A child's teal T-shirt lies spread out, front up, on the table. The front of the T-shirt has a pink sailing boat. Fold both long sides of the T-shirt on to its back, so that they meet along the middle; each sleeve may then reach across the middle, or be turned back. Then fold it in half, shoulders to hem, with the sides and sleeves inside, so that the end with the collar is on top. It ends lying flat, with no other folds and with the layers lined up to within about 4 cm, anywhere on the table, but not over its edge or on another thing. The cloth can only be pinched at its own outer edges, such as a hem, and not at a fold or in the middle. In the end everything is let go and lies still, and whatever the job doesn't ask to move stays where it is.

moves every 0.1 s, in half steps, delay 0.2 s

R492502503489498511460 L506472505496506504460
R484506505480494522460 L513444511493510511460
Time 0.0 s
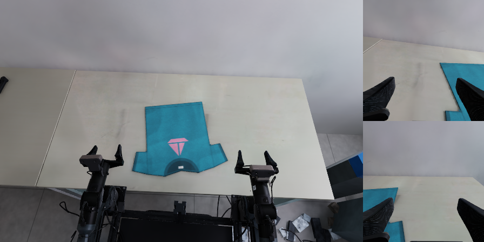C562 R574709325501514599600501498100 L423718335502525597600491500100

R484504505482494520460 L513444509493510509460
R483502507480496524473 L515440517491510511464
R481504508474496526486 L518438523487512513477
R484502505480498522500 L516448521491510513491
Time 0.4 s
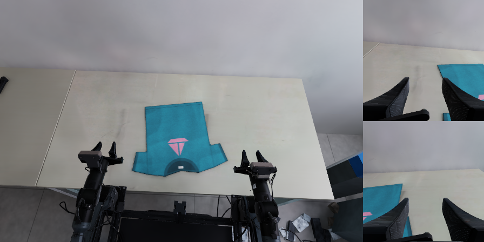C562 R571710326497524597599511501041 L425710336506529596600495496039

R482502505478498524500 L518446527491512513500
R479506508474498524500 L523444534489514515500
R483504507476498522500 L521452530491512513500
R481504508476500522500 L523452538491514513500
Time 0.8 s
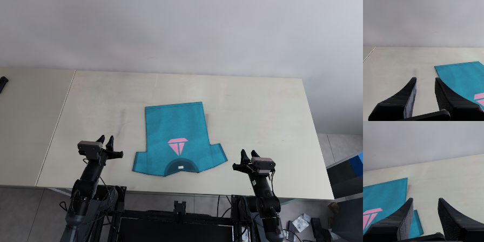C562 R568711327491538592597524499038 L428698341510534593599502489031

R479506508472500522500 L528452546489516513500
R480506506476500520500 L525456540491514511500
R478508506474502520500 L530458546491514511500
R476510506472502520500 L534460553489514511500
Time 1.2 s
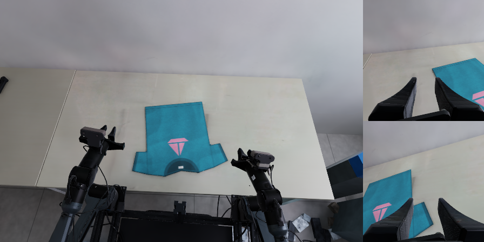C562 R565713328486549586594535495038 L432690347514539591598510480031

R476508506473504518500 L532466552489514511500
R476508506473506516500 L535468555491516513500
R476510506471508516500 L541472561491516513500
R480510506473508512500 L543474559491516511500
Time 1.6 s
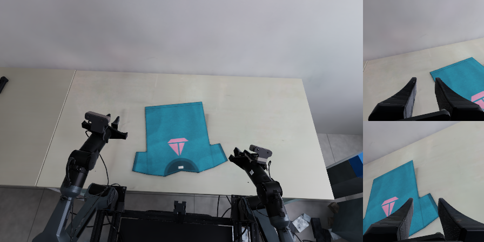C562 R561714329482559578590543489038 L436685355517544588595514474031

R480512506473508510500 L545480562491516511500
R478514506471508510500 L548484566491518513500
R478514506471508508500 L552488566491518513500
R478516504471508508500 L556494566491518511500
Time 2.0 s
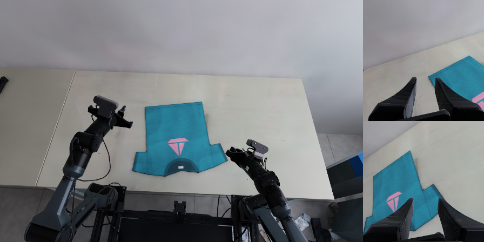C562 R558716330480570569586547477038 L443681365522549584592519465031

R476518502471510508500 L558502565491516511500
R474518502471510508500 L560502567491518511500
R482512501480508506500 L542502547493512507500
R482514501480508504500 L544508545495514508500
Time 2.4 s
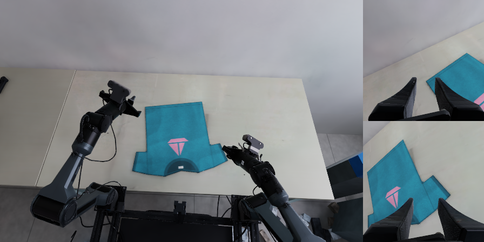C562 R554719330480579558582545466038 L452681377526556579586523455031

R480516500478510504500 L552514550493514509500
R478520500472512504500 L561518561493516511500
R484514499480508502500 L546516542495512506500
R484514499480508500500 L545520540495514506500
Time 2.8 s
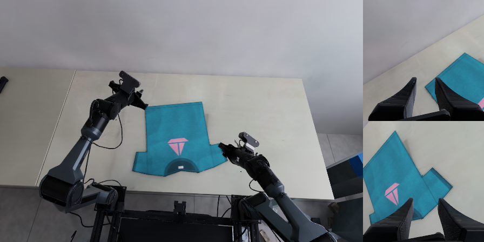C562 R551722330481585549579543457038 L459683386528560575581527448031

R480518498478510500500 L554524546493514509500
R478522498476512500500 L565530555493518509500
R486516497482510499500 L549526538495512506500
R486516497482510497500 L547530534495512506500
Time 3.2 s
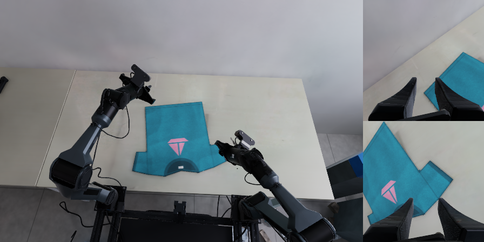C562 R547725330483591538577537447038 L468687395531564571575530440031

R484520497480510498500 L553534538495514506500
R480522496478512496500 L562540545495516508500
R486516497484510497500 L549532532495514506500
R486516495484510495500 L548536528495512506500
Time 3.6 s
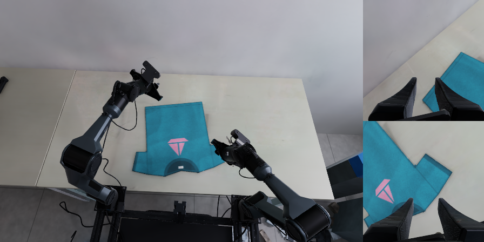C562 R545729330486594530575530441038 L474692401533566567569532435031

R485520493483512493500 L555542530495514506500
R481524494479512494500 L563550535495516506500
R490518495486510495500 L548540524494512504500
R490518495485510493500 L548542520494512504500
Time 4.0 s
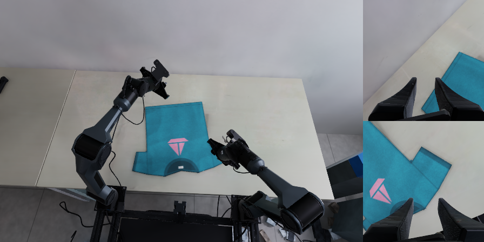C562 R541732329490597522571522433038 L483700407535570563562533429031

R485522493483510491500 L552546522494514504500
R483526491481512490500 L560556527495516506500
R489518493487510491500 L547546516495512506500
R491518493487510491500 L547548514497512506500
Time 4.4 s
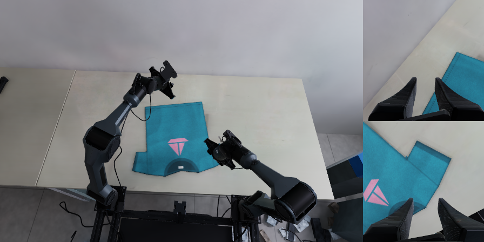C562 R538735328494599515568515428038 L491708411537572559556533424031

R491522493487510489500 L551552514496514504500
R489526491485512487500 L558560519497516506500
R493518493487508491500 L543548512496512504500
R493518493489510489500 L543550509496512504500
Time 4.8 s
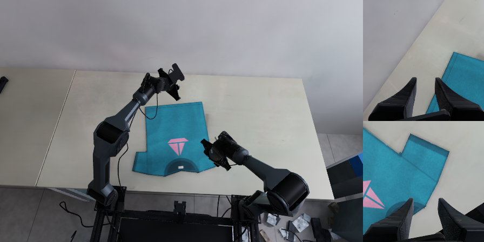C562 R536739327498600508564507424038 L498717414538575555549534420031

R491522491487510489500 L549556506496514504500
R489526487485512487500 L557566507497516506500
R495520490489508489500 L544552502494512504500
R495520488489510489500 L542554501494512504500
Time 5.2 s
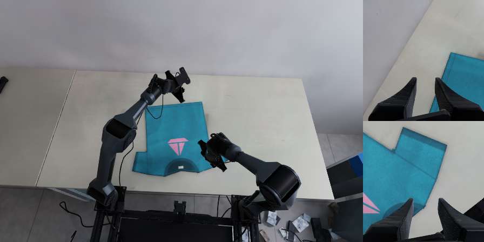C562 R534742326503600503561500421038 L504725416539576552543535417031

R493522489489510487500 L544558500496512504500
R491524487489512485500 L548564500496514504500
R495518488491510487500 L540554497496512502500
R497516490491508489500 L534546495496510502500
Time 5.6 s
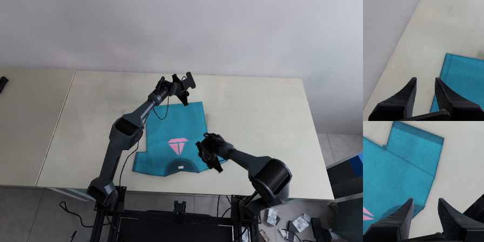C562 R532746325508600497557493418038 L510735417539579548536535413031

R499514490493506489500 L530536496496508502500
R501514492493506489500 L528534496498508502500
R501512492495506490500 L525532492496508502500
R503508494495504490500 L521528492498508500500
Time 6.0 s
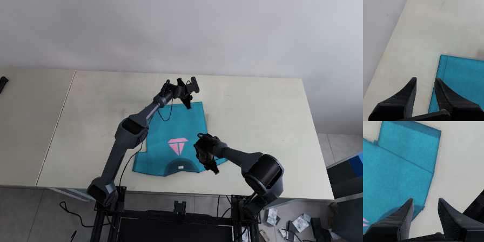C562 R531749324513599493553488416038 L514743417540580545530534411031

R503506494495502492500 L520522494498506500500
R503506494495502492500 L518516495
R503506494495502492500 L518516497
R503506494495504492500 L518514497498504500500
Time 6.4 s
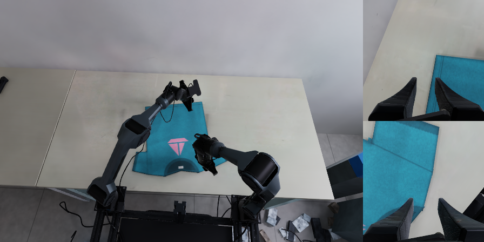C562 R530750323515599492551485415038 L516747416540581543528534410031

R504506496495504492500 L518514497
R506504496497502492500 L514510495
R506502496498502494500 L512508495
R506500496 L510504495
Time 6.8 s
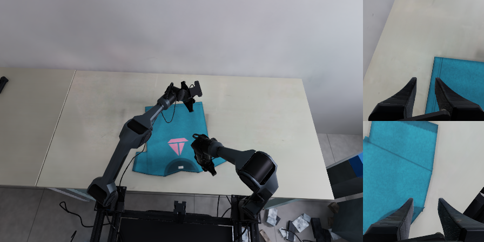C562 R530751323516598491550484415038 L517749416541581542527534410031

R508500497 L508502495
R506500498 L506502496
R506500498 L506502496
L506502496
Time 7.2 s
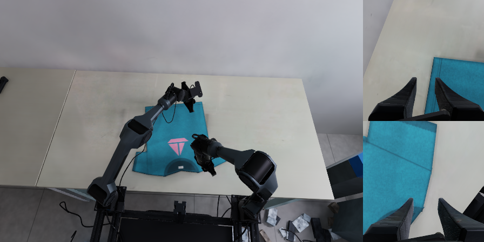C562 R530751322517598490549483415038 L518749416541581542526534410031

L506502496
L504500498
hold
hold
